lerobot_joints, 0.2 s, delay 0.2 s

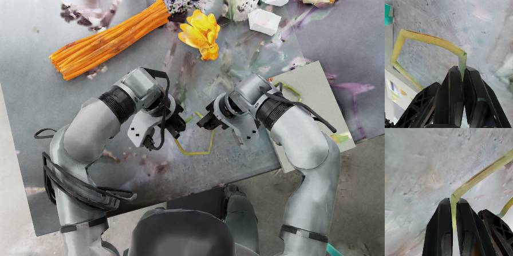R joints -100 -32 98 33 -82 -57 -28, 269 -23 58, -21 38 -90, -65 63 42, 3. L joints -104 34 -107 31 78 -61 33, 261 35 62, -25 -38 -89, 66 61 -45, 3. Camera 151 1 871, 13 1 -99, 4 -100 -1
{"right_j1.pos": -100.4, "right_j2.pos": -31.7, "right_j3.pos": 97.6, "right_j4.pos": 33.1, "right_j5.pos": -81.7, "right_j6.pos": -57.1, "right_j7.pos": -28.0, "right_grip.pos": 4, "left_j1.pos": -103.9, "left_j2.pos": 33.9, "left_j3.pos": -106.9, "left_j4.pos": 31.5, "left_j5.pos": 78.5, "left_j6.pos": -61.5, "left_j7.pos": 33.0, "left_grip.pos": 4}

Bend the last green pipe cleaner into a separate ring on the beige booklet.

{"right_j1.pos": -100.8, "right_j2.pos": -32.6, "right_j3.pos": 98.3, "right_j4.pos": 29.4, "right_j5.pos": -84.6, "right_j6.pos": -54.7, "right_j7.pos": -30.7, "right_grip.pos": 0, "left_j1.pos": -105.0, "left_j2.pos": 29.4, "left_j3.pos": -110.3, "left_j4.pos": 36.5, "left_j5.pos": 86.9, "left_j6.pos": -60.3, "left_j7.pos": 44.5, "left_grip.pos": 0}
